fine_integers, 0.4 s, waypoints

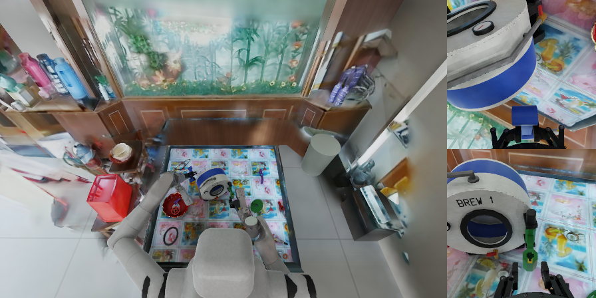R 464 -47 136, 82 29 -49, 33 -94 -2, 33. L 579 213 188, 58 -26 -77, -21 87 -45, 16. Camera -72 14 1237, 64 0 -77, 2 -100 1
46367,-4705,13571,-25282,-4163,-14802,3293,57945,21287,18844,-4552,24817,-5128,1569

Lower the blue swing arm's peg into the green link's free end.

37886,-15951,10285,-23274,-8074,-13563,3280,51948,9613,28591,-5784,22240,-10692,0
